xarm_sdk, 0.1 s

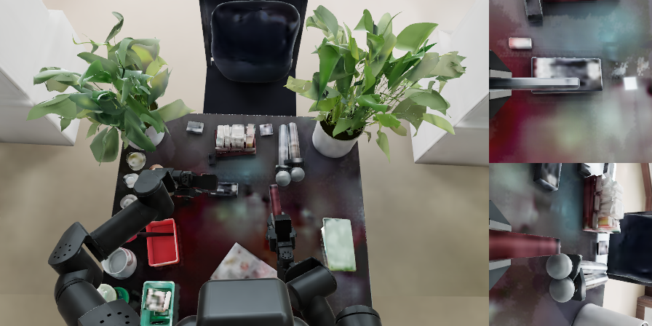R 365 -110 104, 80 5 -60, 9 -100 3, 29. L 475 161 76, 15 -26 -95, -98 7 -17, 12. Camera 68 -10 1328, 37 1 -93, 0 -100 -1
right.set_servo_cartesian([365.5, -110.1, 104.4, 177.1, -53.4, 7.4])
right.set_gripper_position(233)
left.set_servo_cartesian([475.3, 160.7, 76.2, -169.6, -14.4, -96.5])
left.set_gripper_position(99)

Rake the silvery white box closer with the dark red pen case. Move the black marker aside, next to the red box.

right.set_servo_cartesian([430.2, -88.9, 135.7, 180.0, -49.6, 3.1])
right.set_gripper_position(0)
left.set_servo_cartesian([445.3, 213.4, 67.9, -172.7, -14.7, -93.3])
left.set_gripper_position(0)
